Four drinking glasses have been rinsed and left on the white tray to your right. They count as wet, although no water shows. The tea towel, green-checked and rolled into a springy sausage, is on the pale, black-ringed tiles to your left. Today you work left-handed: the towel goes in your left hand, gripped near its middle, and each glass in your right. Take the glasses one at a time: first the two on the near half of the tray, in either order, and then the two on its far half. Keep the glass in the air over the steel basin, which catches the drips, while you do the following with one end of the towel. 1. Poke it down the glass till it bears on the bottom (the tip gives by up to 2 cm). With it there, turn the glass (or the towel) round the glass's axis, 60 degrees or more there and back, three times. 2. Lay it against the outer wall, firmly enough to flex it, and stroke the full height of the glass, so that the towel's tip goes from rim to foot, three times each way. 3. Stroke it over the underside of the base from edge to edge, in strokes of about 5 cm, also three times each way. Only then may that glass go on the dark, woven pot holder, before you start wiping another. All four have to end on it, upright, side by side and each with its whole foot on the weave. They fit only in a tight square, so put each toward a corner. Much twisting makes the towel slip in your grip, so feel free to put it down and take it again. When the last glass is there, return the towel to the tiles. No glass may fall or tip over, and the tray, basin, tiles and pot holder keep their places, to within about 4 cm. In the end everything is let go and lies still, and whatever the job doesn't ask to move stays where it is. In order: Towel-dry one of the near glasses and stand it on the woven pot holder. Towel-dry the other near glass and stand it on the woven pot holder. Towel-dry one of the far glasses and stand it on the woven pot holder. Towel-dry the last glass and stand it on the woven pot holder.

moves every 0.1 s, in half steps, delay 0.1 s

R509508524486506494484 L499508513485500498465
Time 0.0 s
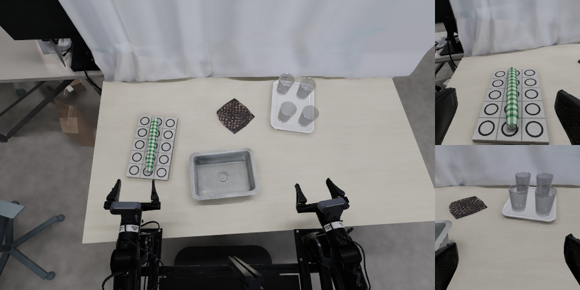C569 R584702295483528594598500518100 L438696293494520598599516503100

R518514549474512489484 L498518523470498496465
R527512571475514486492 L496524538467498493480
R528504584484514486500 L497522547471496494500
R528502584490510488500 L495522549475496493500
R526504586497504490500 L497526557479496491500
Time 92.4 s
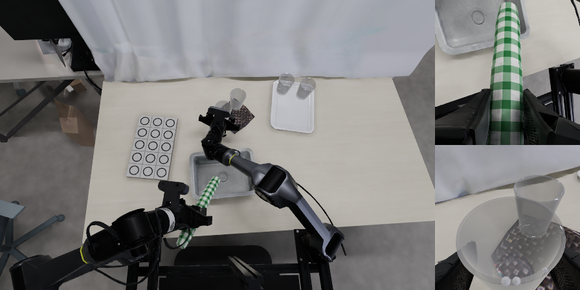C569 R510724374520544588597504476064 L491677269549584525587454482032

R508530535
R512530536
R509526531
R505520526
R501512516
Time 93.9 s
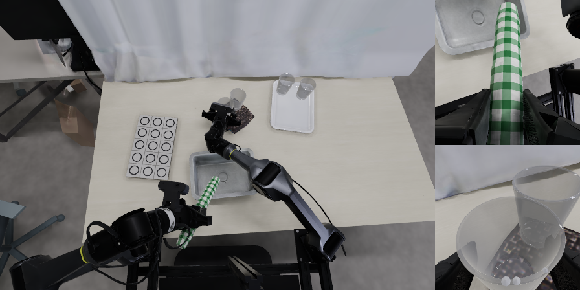C569 R513732383521544587597504475064 L491677269549584525587454482032

R497502505
R499502502
hold
hold
hold
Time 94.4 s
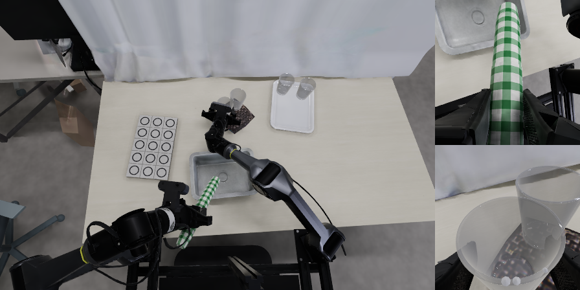C569 R512732384519544588597504476064 L491677269549584525587454482032

hold
R502502499500500500516
R500502500500500500516
R502502499500500500513
hold
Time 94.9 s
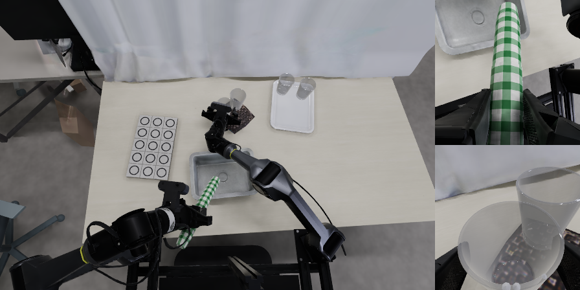C569 R512732384519544588597504477077 L491677269549584525587454482032

hold
hold
R498492486
R495482476
R489456453
R483434434
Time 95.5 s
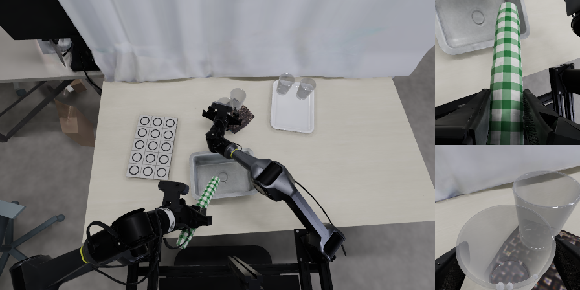C569 R513730383519544588597504477078 L491677269549584525587454482032

R495422416494494500507
R512416409485486500507
R545446437481486499500
R571472472481490499500
R583496493481492497500
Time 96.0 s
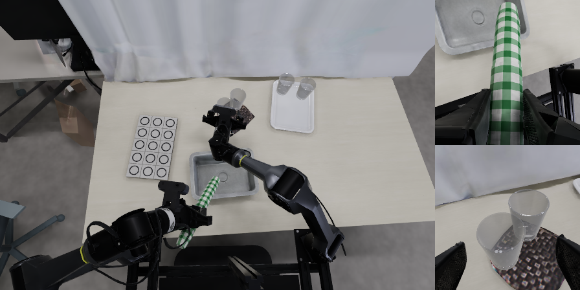C569 R515713369513549586599503484084 L491677269549584525587454482032

R560508498484496496500
R557512505487494498500
R562514507487490499500
R574514512485488500500
R557510511489492499500
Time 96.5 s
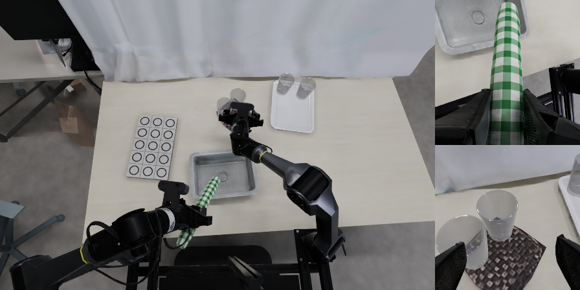C569 R530713370510557582599501488084 L491677269549584525587454482032

R558508513491490498500
R562512512490488501500
R573514515488484501500
R553510512492490500500
R555510511494490500500
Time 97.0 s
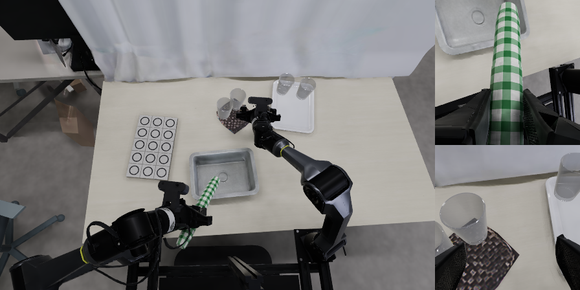C569 R545713373504561579600500495084 L491677269549584525587454482032

R562510512494490502500
R570512513493486504500
R553510510494490502500
R553508512497490503500
R558510513499488504500
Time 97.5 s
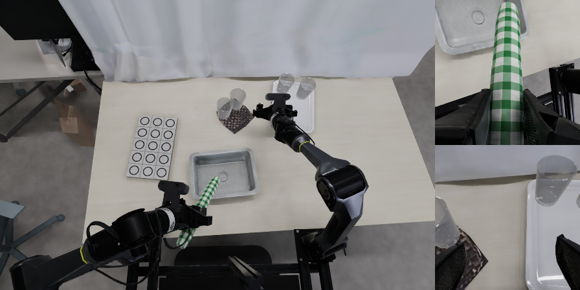C569 R559714376500564577600500500084 L491677269549584525587454482032

R569510516499484504500
R553508512501488502500
R551506512502488501500
R558506513505488505500
R569506516505486505500
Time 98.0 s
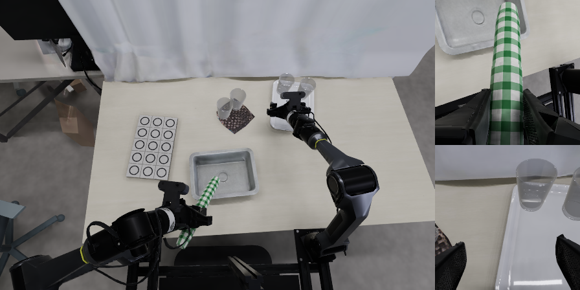C569 R571716380493564577600502508084 L491677269549584525587454482032

R553506512504490501500
R551510512506490500500
R558516515509490502500
R569518518512488505500
R554518514507494504500
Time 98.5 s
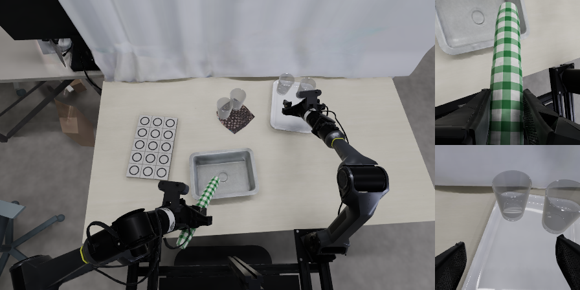C569 R585715383487559580599502515084 L491677269549584525587454482032

R552520516509494504500
R556520522513494502500
R560516527518492503500
R553510525516496504500
R537512527516494504500
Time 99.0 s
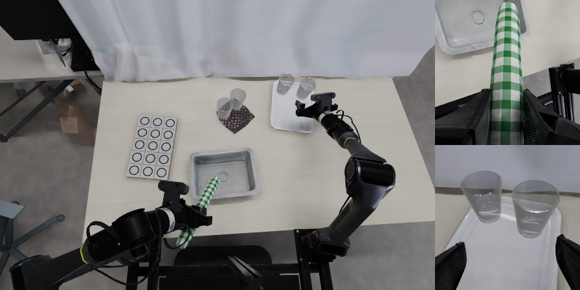C569 R599719386483553583598501520084 L491677269549584525587454482032

R523516529513494502500
R516518529513494502500
R515518525511496503500
R512514521509498504500
R512510520509498504500
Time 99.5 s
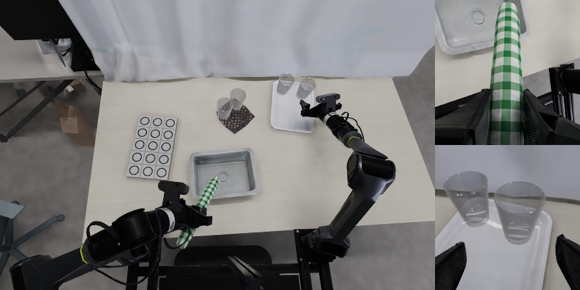C569 R604723389479548586597500524084 L491677269549584525587454482032

R510508520509498504500
R509508518509498504500
R509508518507498504500
R509508516507500504500
R506504513505500505500
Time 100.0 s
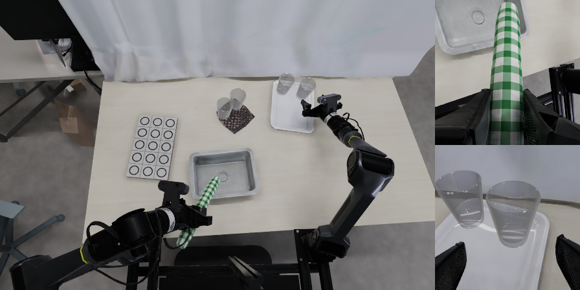C569 R606725392477544587597499525084 L491677269549584525587454482032

R503502510
R500498508
R500498508
R500498506
R498498507
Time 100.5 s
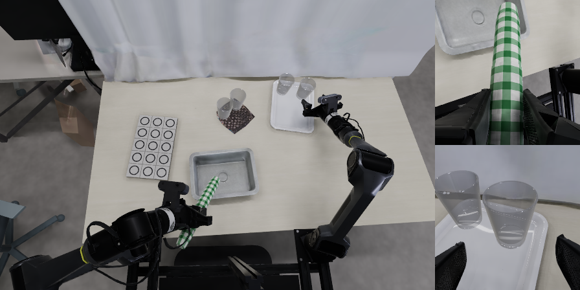C569 R607726392477543587597499526084 L491677269549584525587454482032

R500500506
R501500504
hold
hold
hold
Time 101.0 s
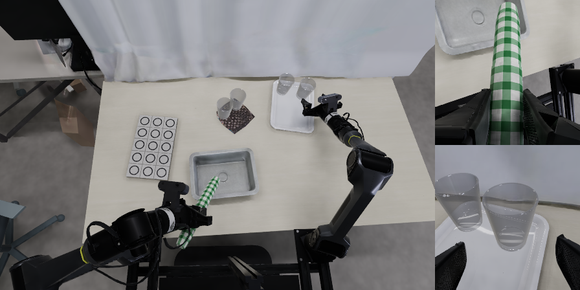C569 R607726393477542588597501526084 L491677269549584525587454482032

hold
hold
R493512527
R488522553
R483530565
R478536569
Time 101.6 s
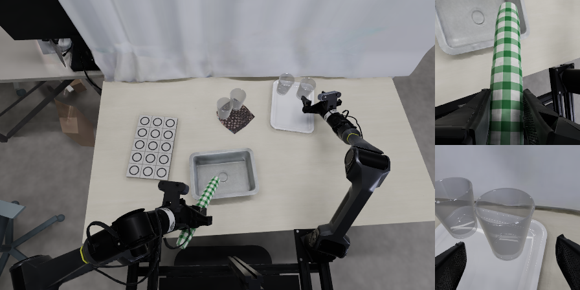C569 R607727399477540589597500525084 L491677269549584525587454482032

R474540570
R480530547
R486524531
R488518522
R494512516497502497460
